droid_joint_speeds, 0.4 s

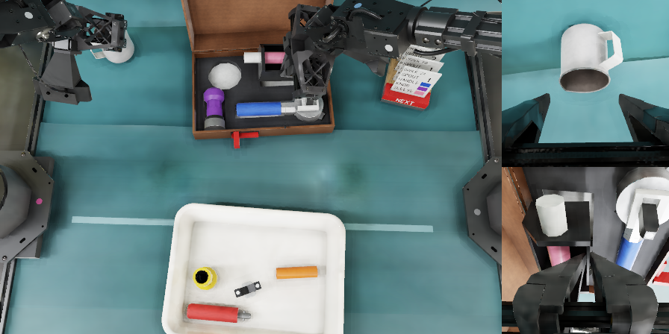R joints -33 17 13 8 38 136, 246 -54 81, 13 35 -93, -99 -5 -16, 3. L joints 52 -8 43 29 32 128, 312 289 103, 50 -7 -86, 14 99 1, 69. Camera -159 -11 792, 30 3 -95, 2 -100 -2

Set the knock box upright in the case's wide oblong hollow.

[0.00, 0.02, 0.01, 0.04, -0.05, -0.05, 1.00, 0.00, 0.00, 0.00, 0.00, 0.00, 0.00, 0.00]
